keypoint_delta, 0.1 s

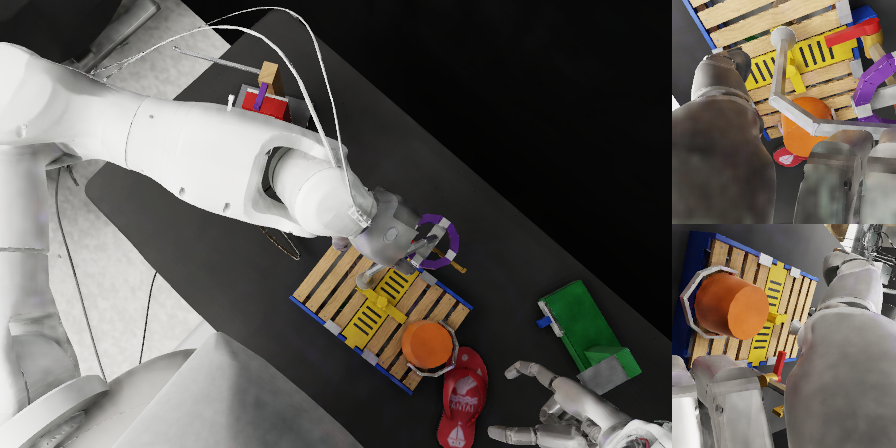R 247 757 -111, -70 69 -21, -46 -65 -61, 94, tips -57 -47 198, -57 -158 195, -19 -80 96, 0 -82 92, 20 -87 81. L 55 735 127, -5 98 17, 97 9 -22, 81, tips -54 57 200, -55 150 199, -17 78 100, 1 80 93, 21 83 84. Camera 998, 0 98 21, 100 0 0

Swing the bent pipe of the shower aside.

R500500500500500500500500500 L491502507510497499503501506t500501500i500500500
